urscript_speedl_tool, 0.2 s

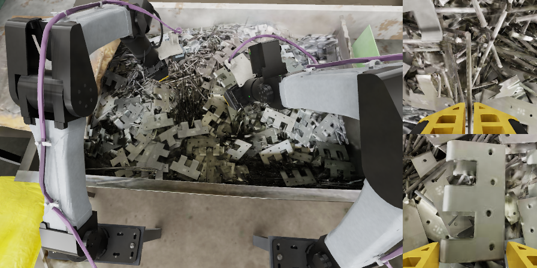R 94 551 369, -28 80 53, 81 -9 57, 51. L -139 569 448, 24 97 10, 42 -1 -91, 3. Camera 661, -2 92 39, 100 3 0

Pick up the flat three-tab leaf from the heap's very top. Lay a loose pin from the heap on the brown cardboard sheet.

speedl(in_tool([0.129, -0.118, -0.066, 0.76, -0.05, -0.93]), a=5) # right
rq_move(142) # right
speedl(in_tool([-0.056, -0.003, -0.294, 0.30, 0.10, -0.84]), a=5) # left
rq_move(255) # left
